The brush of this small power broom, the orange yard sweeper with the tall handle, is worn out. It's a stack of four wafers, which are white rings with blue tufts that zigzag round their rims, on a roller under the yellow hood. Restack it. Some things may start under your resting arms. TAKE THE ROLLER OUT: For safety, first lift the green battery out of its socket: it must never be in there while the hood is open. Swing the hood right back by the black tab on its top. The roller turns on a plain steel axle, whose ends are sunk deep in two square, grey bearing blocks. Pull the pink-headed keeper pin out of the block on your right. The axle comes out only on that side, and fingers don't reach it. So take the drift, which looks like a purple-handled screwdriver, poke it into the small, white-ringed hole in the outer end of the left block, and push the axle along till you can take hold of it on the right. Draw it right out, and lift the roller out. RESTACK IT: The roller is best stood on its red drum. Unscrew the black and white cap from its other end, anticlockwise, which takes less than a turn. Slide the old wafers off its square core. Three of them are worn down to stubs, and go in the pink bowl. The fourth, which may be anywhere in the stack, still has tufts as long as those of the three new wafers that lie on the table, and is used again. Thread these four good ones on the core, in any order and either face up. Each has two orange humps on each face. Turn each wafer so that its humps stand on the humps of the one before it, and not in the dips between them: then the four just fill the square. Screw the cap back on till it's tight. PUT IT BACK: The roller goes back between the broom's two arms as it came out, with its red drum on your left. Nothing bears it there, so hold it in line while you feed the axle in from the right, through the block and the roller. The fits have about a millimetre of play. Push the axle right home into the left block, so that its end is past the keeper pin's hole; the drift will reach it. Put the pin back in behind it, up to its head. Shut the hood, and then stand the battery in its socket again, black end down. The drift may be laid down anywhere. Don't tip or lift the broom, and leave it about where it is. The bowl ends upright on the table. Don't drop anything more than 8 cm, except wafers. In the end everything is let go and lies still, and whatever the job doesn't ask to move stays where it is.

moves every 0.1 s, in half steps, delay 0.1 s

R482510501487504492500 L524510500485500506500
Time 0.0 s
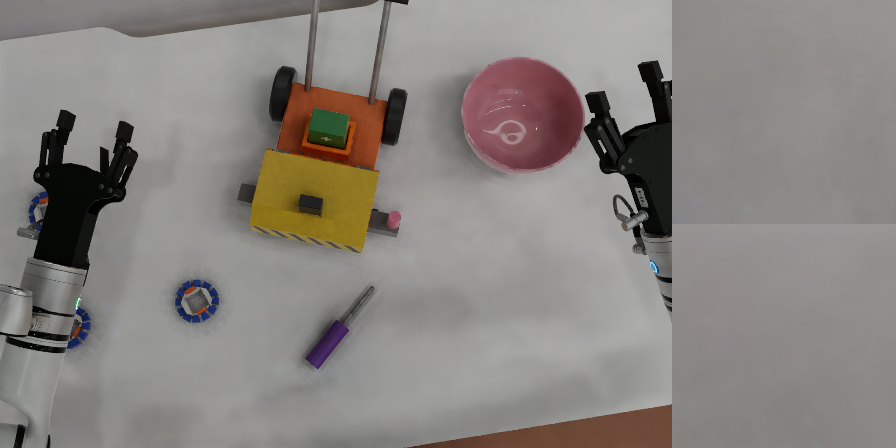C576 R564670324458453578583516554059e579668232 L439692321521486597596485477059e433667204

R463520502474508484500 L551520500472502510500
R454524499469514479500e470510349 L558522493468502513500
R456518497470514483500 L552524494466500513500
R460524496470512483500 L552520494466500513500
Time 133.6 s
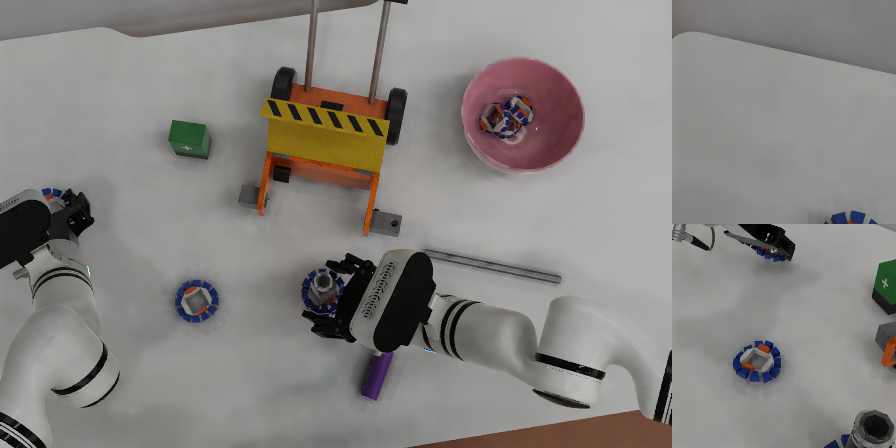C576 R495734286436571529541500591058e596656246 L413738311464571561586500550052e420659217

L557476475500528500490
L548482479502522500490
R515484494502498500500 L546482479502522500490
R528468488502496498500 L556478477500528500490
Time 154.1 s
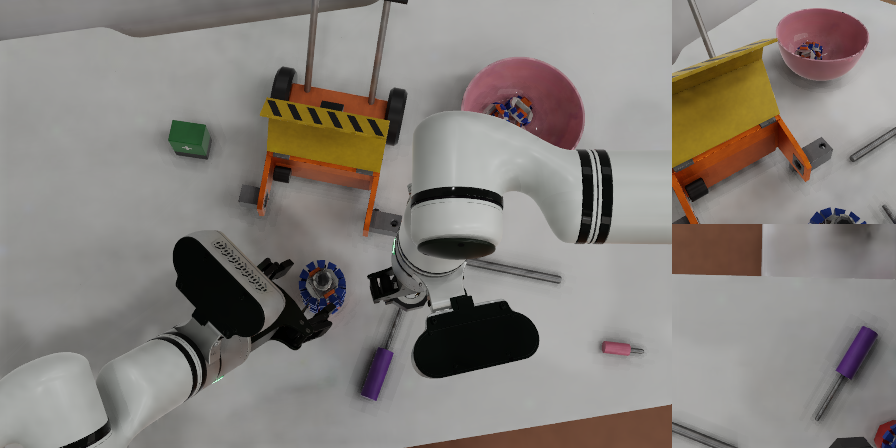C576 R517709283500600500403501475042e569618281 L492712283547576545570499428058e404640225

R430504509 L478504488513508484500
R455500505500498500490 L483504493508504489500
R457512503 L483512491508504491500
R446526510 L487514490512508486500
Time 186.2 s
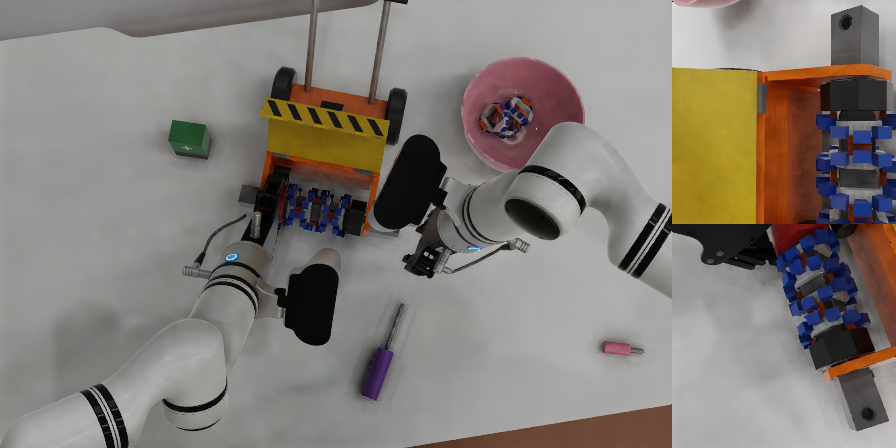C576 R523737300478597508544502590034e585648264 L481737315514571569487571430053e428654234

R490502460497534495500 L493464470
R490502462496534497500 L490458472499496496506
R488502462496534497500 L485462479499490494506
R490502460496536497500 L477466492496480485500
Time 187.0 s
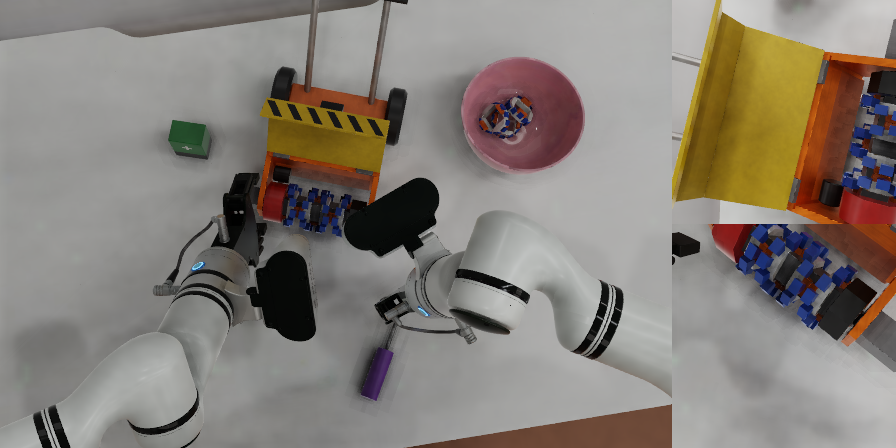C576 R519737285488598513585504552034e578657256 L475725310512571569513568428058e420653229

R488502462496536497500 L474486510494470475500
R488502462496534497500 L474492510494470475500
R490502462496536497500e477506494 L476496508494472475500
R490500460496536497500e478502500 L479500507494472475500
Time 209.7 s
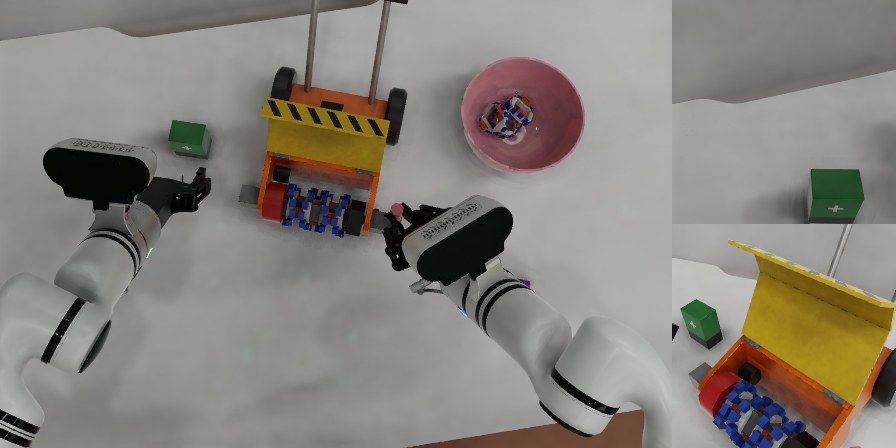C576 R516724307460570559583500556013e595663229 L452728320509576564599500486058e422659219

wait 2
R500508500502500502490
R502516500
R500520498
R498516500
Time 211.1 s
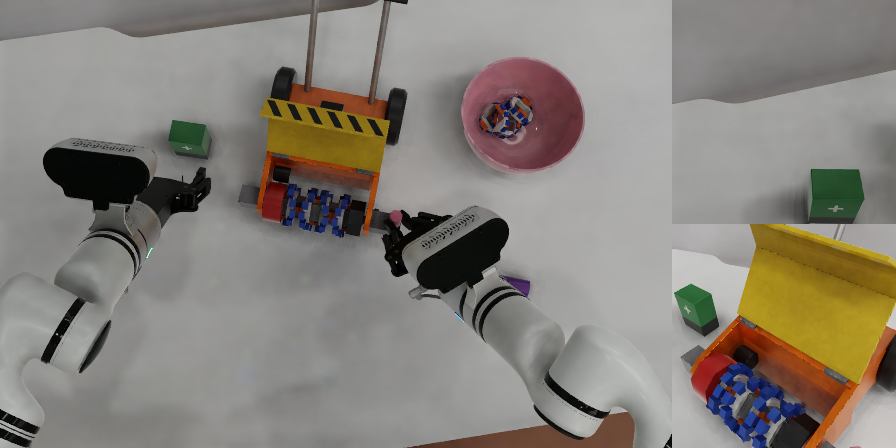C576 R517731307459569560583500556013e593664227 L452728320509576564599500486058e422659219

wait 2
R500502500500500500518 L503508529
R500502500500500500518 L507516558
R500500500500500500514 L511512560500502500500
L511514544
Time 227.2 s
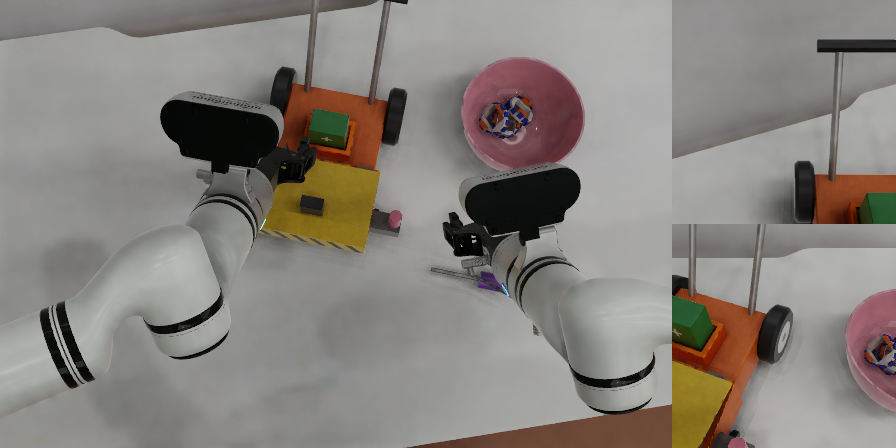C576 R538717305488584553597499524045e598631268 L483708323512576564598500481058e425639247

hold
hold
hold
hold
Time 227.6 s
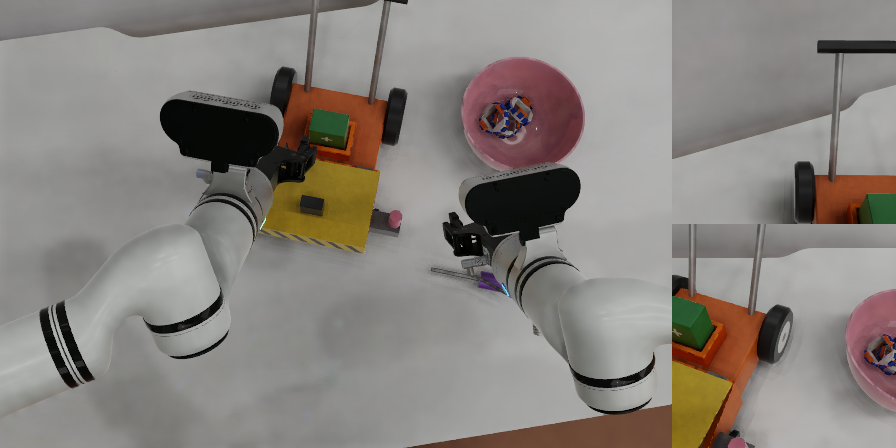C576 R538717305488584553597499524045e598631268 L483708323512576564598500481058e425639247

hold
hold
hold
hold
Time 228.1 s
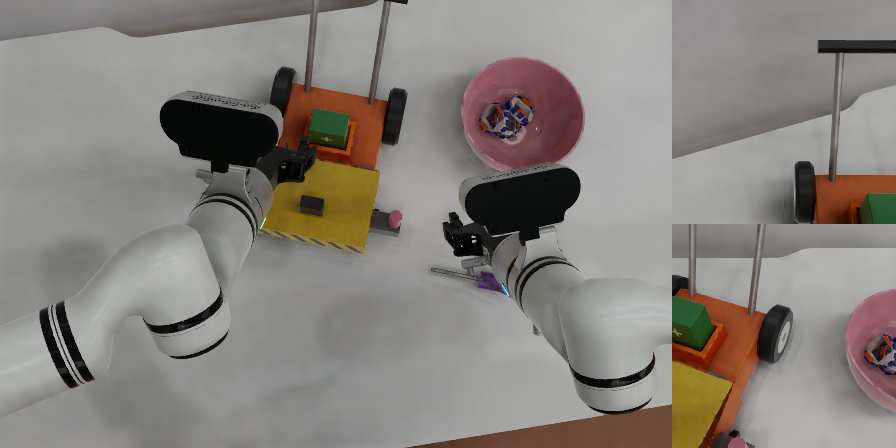C576 R538717305488584553597499524045e598631268 L483708323512576564598500481058e425639247

done
